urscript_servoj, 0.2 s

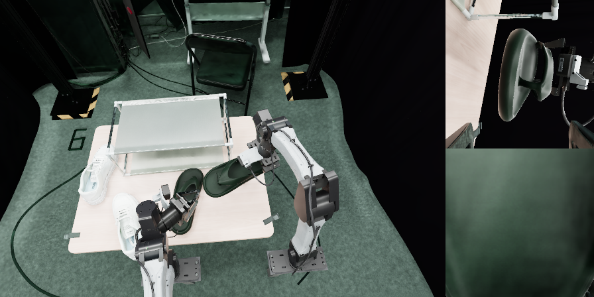R joints 14 106 95 -75 -5 -99, 347 -130 144, 4 10 -99, 92 39 8, 86. L joints 8 25 17 -17 54 -66, 206 122 181, 64 -72 -26, 15 -22 96, 66. Camera -89 42 995, 51 -3 -86, -8 -100 -1
servoj([0.2394, 1.8523, 1.6511, -1.3050, -0.0857, -1.7338]) # right
rq_move(32) # right
servoj([0.1371, 0.4442, 0.2900, -0.2995, 0.9368, -1.1598]) # left
rq_move(83) # left

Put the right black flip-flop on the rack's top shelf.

servoj([0.2365, 1.8528, 1.6505, -1.3079, -0.1023, -1.7324]) # right
rq_move(96) # right
rq_move(85) # left
